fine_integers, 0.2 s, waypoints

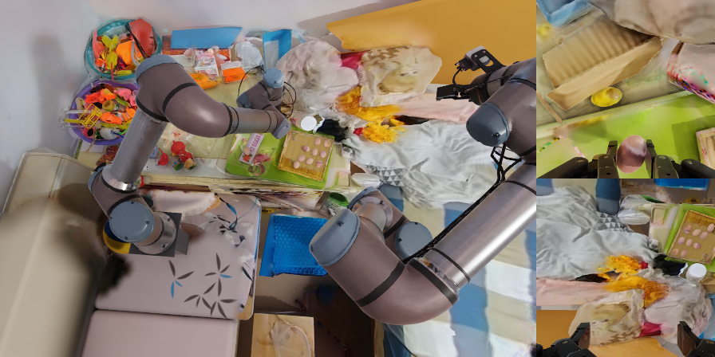R 376 -474 598, 46 4 -89, -3 100 3, 88. L 562 32 90, 0 1 -100, -40 -92 -1, 31. Camera -154 8 1295, 34 2 -94, 7 -100 1
37583,-47446,59770,-359,26671,487,8752,56192,3236,8982,-30694,6432,28,3095

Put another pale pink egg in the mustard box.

37584,-47447,59774,-358,26670,487,8760,49119,-6026,9294,-28624,12929,-7,26
